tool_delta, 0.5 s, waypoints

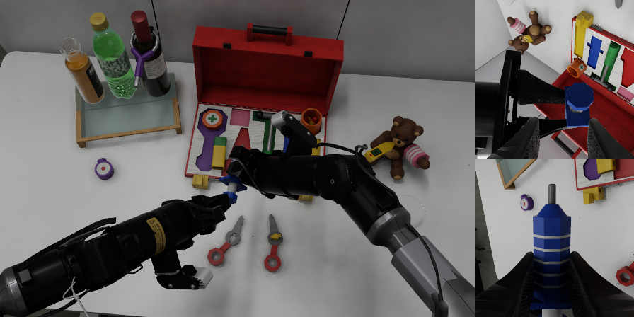R 2 726 316, -63 70 35, 68 71 -20, 24. L -35 685 244, 60 58 54, -75 65 13, 34. Camera 954, 0 91 42, 100 0 0

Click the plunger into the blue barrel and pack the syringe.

R579580562454499477476 L503505499498501500501
